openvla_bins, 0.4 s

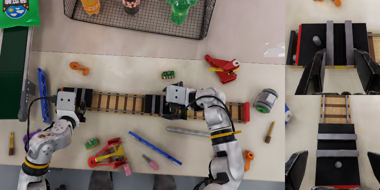R 71 27 816, -71 13 70, 8 -96 26, 80. L -212 24 823, 6 -51 86, 100 7 -2, 36. Camera 850, 0 -26 -97

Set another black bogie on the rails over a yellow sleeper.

128 128 128 128 128 128 249 129 128 127 127 129 128 0
